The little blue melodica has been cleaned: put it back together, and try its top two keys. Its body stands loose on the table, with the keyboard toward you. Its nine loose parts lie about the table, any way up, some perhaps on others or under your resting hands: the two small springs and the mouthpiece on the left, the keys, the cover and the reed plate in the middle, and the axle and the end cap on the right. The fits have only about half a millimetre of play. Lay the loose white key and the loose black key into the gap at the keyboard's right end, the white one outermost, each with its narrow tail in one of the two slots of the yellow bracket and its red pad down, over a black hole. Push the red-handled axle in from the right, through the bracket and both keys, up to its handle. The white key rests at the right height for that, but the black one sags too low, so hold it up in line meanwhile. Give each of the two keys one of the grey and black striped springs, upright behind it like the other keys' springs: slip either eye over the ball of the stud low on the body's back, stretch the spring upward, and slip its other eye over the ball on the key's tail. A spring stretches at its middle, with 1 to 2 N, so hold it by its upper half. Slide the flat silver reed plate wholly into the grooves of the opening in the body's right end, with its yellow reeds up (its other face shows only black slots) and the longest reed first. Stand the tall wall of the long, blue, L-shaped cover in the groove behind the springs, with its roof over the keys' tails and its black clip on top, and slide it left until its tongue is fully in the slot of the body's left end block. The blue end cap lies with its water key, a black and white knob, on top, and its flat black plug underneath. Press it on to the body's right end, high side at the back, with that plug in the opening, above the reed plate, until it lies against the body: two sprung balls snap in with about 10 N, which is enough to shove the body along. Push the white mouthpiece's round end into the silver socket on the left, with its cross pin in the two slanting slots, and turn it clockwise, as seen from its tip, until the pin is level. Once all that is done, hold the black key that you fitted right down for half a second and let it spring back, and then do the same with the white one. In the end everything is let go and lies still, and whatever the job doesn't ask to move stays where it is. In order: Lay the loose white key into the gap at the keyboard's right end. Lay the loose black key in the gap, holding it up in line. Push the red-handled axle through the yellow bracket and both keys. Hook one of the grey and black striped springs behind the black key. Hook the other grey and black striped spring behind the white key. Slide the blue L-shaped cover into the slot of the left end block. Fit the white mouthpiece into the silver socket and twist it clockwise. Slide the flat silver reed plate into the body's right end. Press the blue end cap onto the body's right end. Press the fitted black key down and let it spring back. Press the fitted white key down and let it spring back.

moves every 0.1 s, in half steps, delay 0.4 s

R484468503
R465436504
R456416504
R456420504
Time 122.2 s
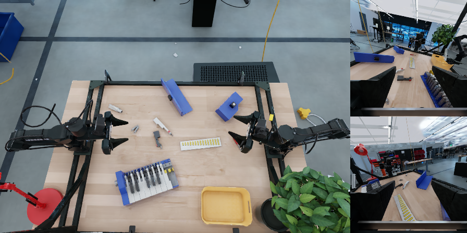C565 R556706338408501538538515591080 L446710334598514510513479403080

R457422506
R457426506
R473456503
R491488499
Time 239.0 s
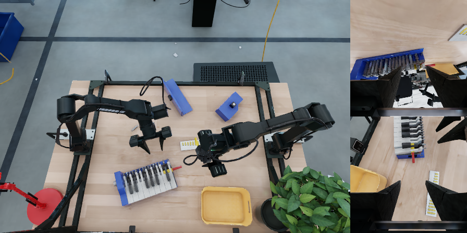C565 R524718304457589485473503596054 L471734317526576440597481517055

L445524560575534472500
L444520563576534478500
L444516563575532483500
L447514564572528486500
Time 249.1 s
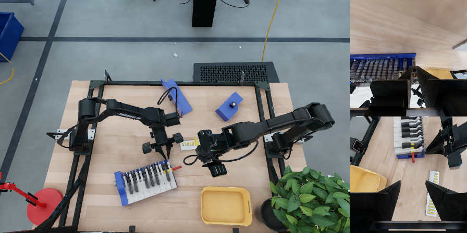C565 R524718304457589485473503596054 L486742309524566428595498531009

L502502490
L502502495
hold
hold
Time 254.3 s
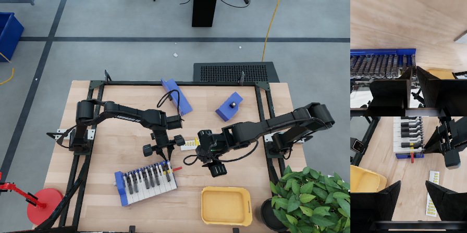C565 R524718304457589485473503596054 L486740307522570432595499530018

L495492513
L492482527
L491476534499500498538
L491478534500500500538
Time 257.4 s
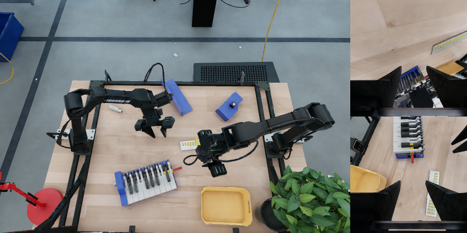C565 R524718304457589485473503596054 L475738337528581449591460486055

L462508549527532486500
L460508550528532488500
L458506549528534488500
L454508546527536491500
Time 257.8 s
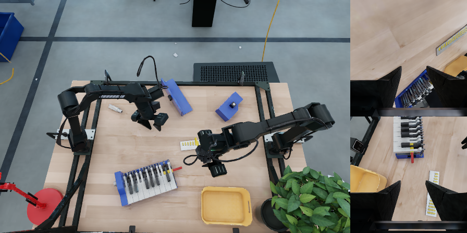C565 R524718304457589485473503596054 L468740348529586458580454461055

L454506546527536493500
L451508543526536495500
L449506539524538496500
L450506537524538496500
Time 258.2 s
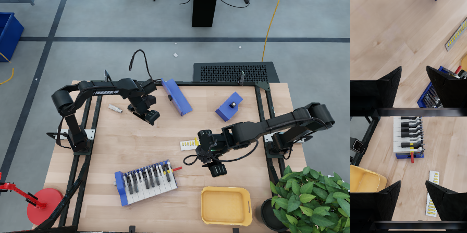C565 R524718304457589485473503596054 L460741358527590467564458436055

L448506535523536499500
L447506534522536499500
L448506531520538500500
L449506528519538503500
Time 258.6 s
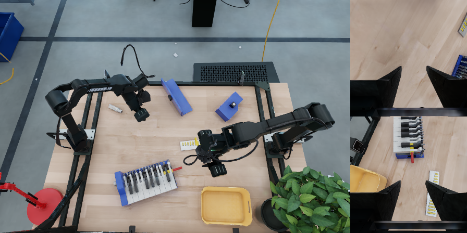C565 R524718304457589485473503596054 L450742366523594476542468415055

L450504526519536503500
L451504523517534504500
L451504519515534504500
L451504519514534507500
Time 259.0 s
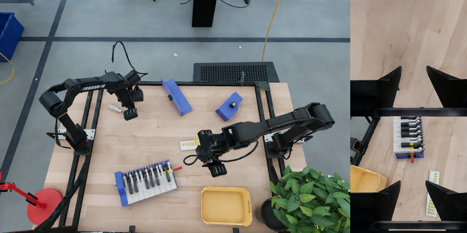C565 R524718304457589485473503596054 L440743373519597484518481404055

L452504516512532508500
L456502514511530506500
L459502511509528507500
L461504510508528508500
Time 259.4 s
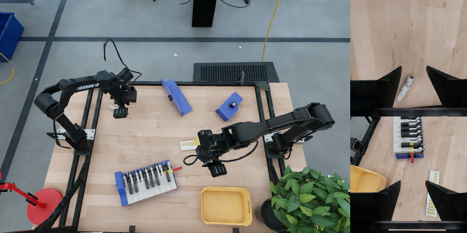C565 R524718304457589485473503596054 L431743378513599491495491401055

L464502507507526506500
L467502505507524506500
L469502504505522507500
L474502505504518505500
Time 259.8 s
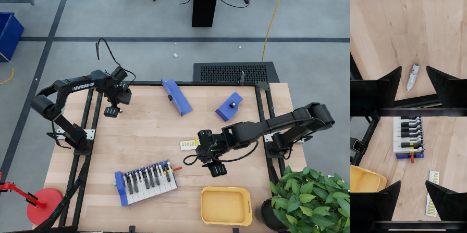C565 R524718304457589485473503596054 L423743380507600495475497403055

L477502501502516506500
L479500502502514504500
L484500503502510504500
L489502500501508502500
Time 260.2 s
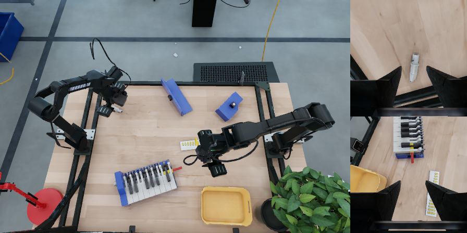C565 R524718304457589485473503596054 L417743382503600498460499408055

L493502499
hold
hold
hold
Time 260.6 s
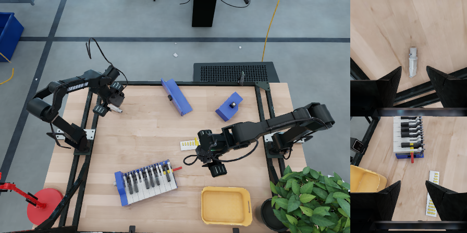C565 R524718304457589485473503596054 L414743382501600499454499411055

hold
hold
hold
hold
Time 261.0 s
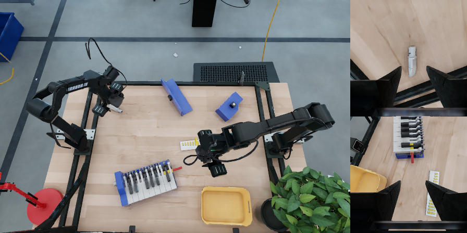C565 R524718304457589485473503596054 L413744382501600499453499412055

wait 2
R491500510500506500500
R468502538502522499500
R441502575502544499500
R421506615504566500500
R415510647507580501500
R418516674507590501500
R430520691507594506500
R449528696508592508500
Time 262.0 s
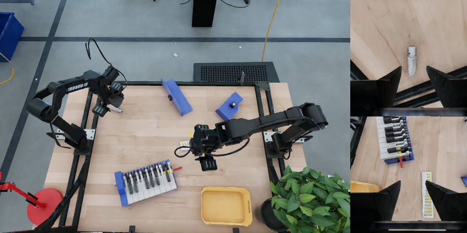C565 R513719317455589498500502600054 L413744382501600499453499412055

R469530687510586509500
R487526662510572509500
R500524626509556507500
R504514575505532507500
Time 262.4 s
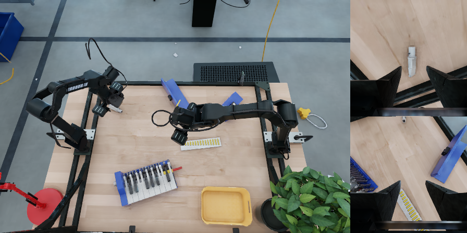C565 R498724354463587531560497580054 L413744382501600499453499412055

R502506530503512503500
R500502504
hold
hold
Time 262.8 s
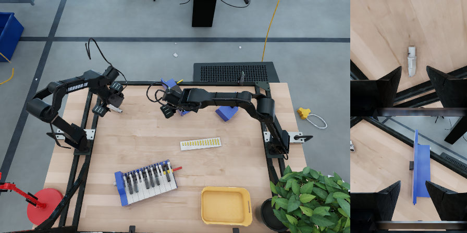C565 R497729380475584549587497549054 L414744382501600499453499412055

hold
hold
hold
hold
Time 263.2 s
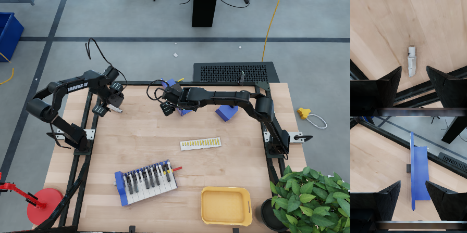C565 R496729380475583550587497549054 L413744382501600499453499412055

hold
R499504503499500498474
R498508505501500497474
R498508505501500497484
R497510503
R496506506502500499500
R499508507
R497504503502500499500
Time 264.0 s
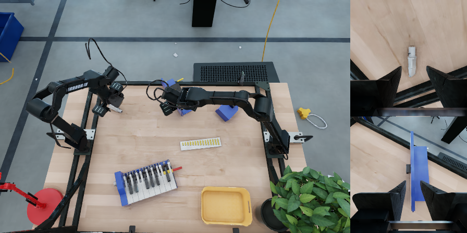C565 R496731381476583550587495549029 L413744382501600499453499412055

R499506503
R498506505
R498508505
R498508505
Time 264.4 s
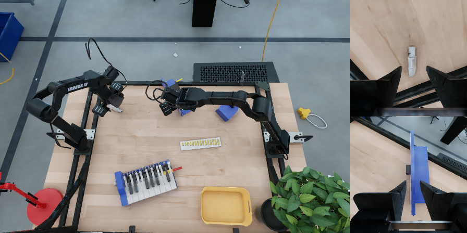C565 R496732382477583551587494549029 L414744382501600499453499412055

R499506503
R499506503
R497506503
R498508505
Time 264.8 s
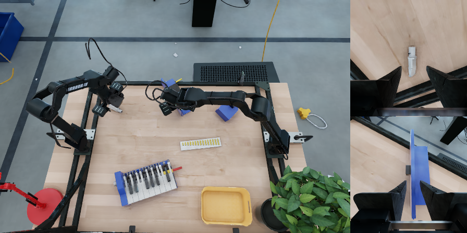C565 R495733383477583551587494549029 L414744382501600499453499412055

R498508505
R499506503
R499504503
hold
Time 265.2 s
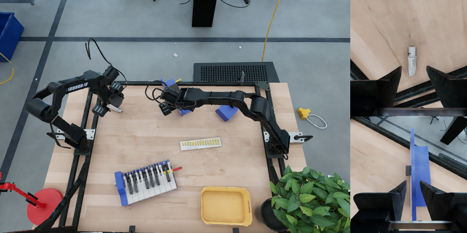C565 R495734384477583551587494549029 L414744382501600499453499412055

hold
R497500499500500500471
R498500501502500499471
R499500498499500498484
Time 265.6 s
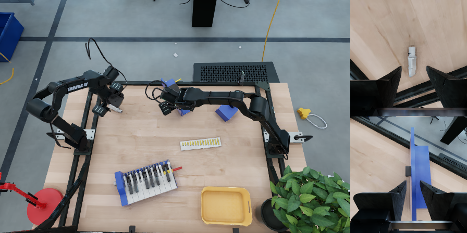C565 R495735384477583551587494549029 L414744382501600499453499412055

R503502501499500498492
R500502500500500500492
R500502500500500500492
hold
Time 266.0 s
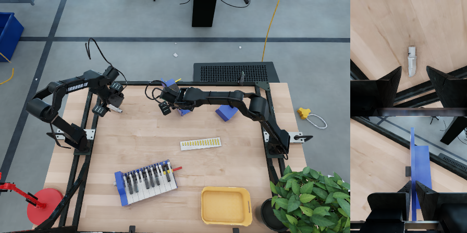C565 R494735384477583551587494549009 L414744382501600499453499412055

hold
hold
hold
hold
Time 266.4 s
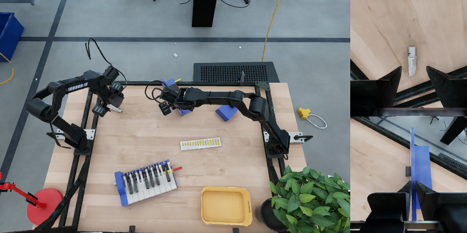C565 R494735384477583551587493549009 L413744382501600499453499412055

hold
R500482500
R500462500
R501442491
R499432478
R499458483
R499484494
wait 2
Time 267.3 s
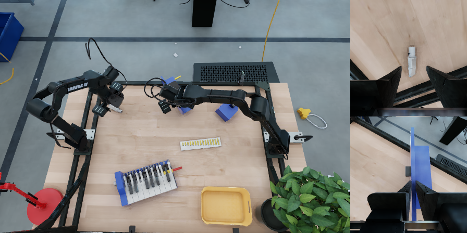C565 R495726382478583551587493549009 L413744382501600499453499412055

hold
hold
R500498500501502502492
R497494493502506506492
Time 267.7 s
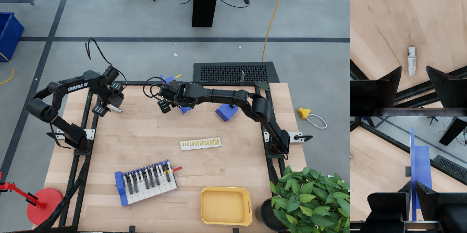C565 R494724382478583551587493549009 L414744382501600499453499412055

R494492485502510510492
R490488476503514516492
R490484472503520523492
R489480465503524527492
R490480461503526532492
R493478457502528534492
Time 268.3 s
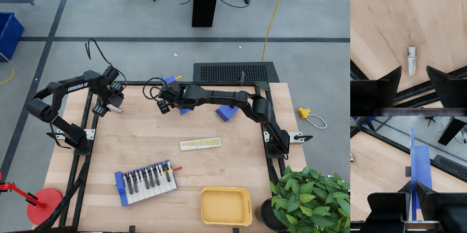C565 R493723379476581554590498544009 L414744382501600499453499412055

R492474451501528539492
R494472450499530544492
R494472450498530546492
R496472450496528547492
